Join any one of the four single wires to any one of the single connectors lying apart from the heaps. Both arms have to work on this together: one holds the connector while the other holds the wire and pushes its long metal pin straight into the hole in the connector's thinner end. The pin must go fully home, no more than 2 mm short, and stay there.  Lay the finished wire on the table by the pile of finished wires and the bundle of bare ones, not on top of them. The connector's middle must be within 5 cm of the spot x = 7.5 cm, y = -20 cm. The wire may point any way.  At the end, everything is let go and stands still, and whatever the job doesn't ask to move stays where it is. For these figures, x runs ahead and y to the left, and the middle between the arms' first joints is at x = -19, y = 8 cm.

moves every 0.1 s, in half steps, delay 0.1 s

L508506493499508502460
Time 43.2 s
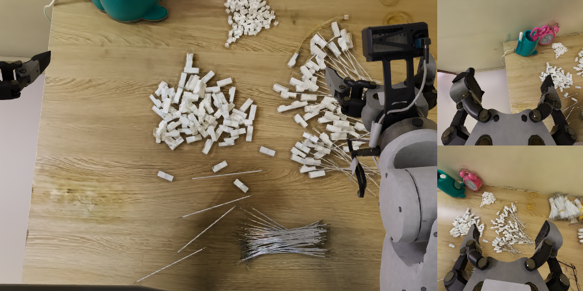C580 R557689312493558581600498509121e561685189 L432688318515560579598500482121e419681195

L516514489497516505460
L525526480496526507460
L534534473495532510460
L535538469493534510460
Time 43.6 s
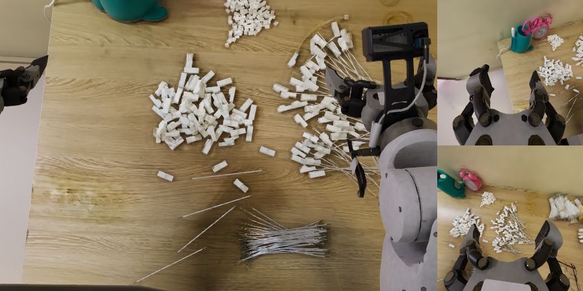C580 R557689312493558581600498509121e561685189 L438691315525562574593505465063e415680195

L537538470493536510460
L535538471493536512474
L537538470493534512488
L537536470493534510500
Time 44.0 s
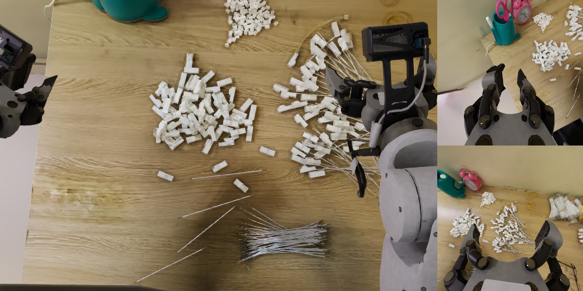C580 R557689312493558581600498509121e561685189 L446699309538568563580510441022e408678195

L538536472495536510500
L534536473495536512500
L535534471493536510500
L536534473493536510500
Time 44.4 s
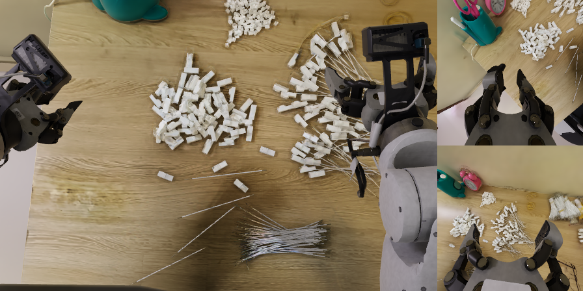C580 R557689312493558581600498509121e561685189 L454706302548574548561512421022e403677198

L536534473495536512500
L538534472495536512500
L538534472495536510500e459480543
L536534473493534510500e453474551
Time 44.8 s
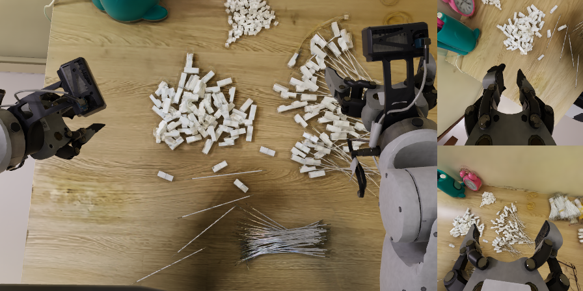C580 R557689312493558581600498509121e561685189 L463714296553579530534512407022e398675206

L531538472494536514500
L535536471495538512500
L536534473495536510500e485480555
L536532473495534510500e485476563
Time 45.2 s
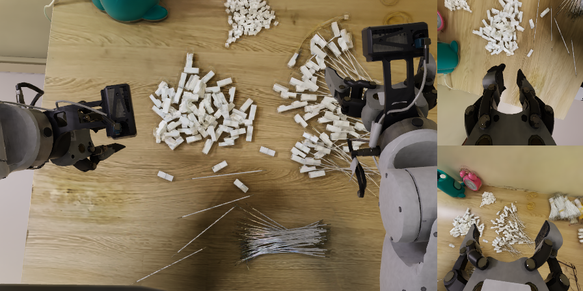C580 R557689312493558581600498509121e561685189 L470720290553584514511510401022e395672214

L532534474496536514500
L536534473493538512500
L536530475495534510500e511484559
L523520487498520507500e495476547
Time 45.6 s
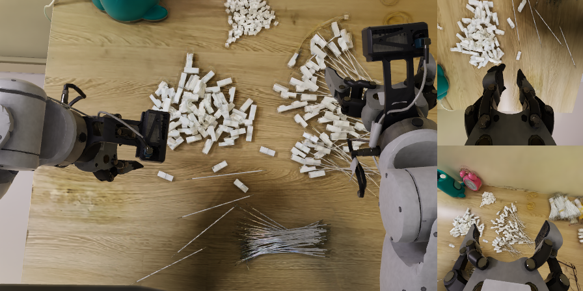C580 R557689312493558581600498509121e561685189 L477727284548588498484506401022e395669225

L512518490498516507500
L513518488498518507500
L517514487497518505500e498474544
L514512490497514505500e497474540
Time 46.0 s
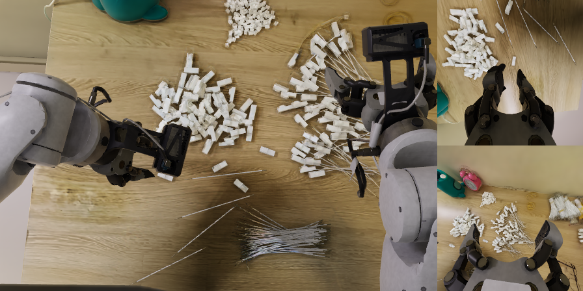C580 R557689312493558581600498509121e561685189 L480730281544589490472503404022e396665233

L505512494499510504500
L507510494499510502500
L508510493499510502500e502482529
L509508495499510504500
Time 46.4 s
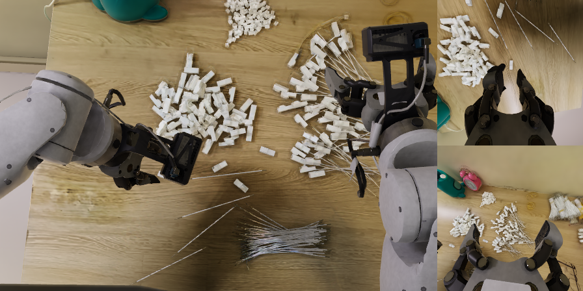C580 R557689312493558581600498509121e561685189 L482732280540590486465501406022e396662239

L505510494499508504500
L505506496
Le495480518
Le492482517
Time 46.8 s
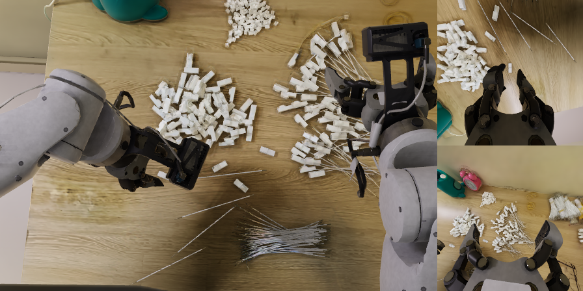C580 R557689312493558581600498509121e561685189 L484733279540590484463500407022e397660241

L494500502
hold
hold
hold
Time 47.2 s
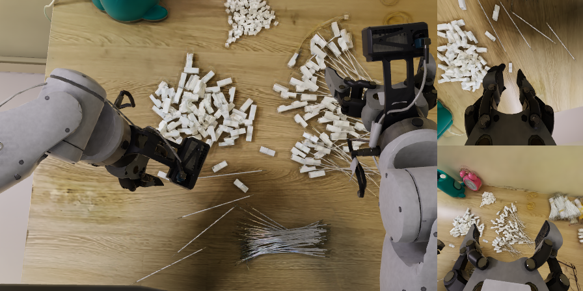C580 R557689312493558581600498509121e561685189 L483733279539591484462500407022e396659243

hold
L498516501
L496532501
L496540499501498502500
L499536498e501486518
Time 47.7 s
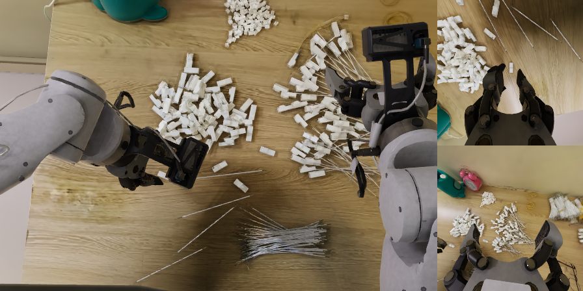C580 R557689312493558581600498509121e561685189 L482738280539591485463501407022e397659243

L501528498e499476525
L490522503
L493512504
L498510501
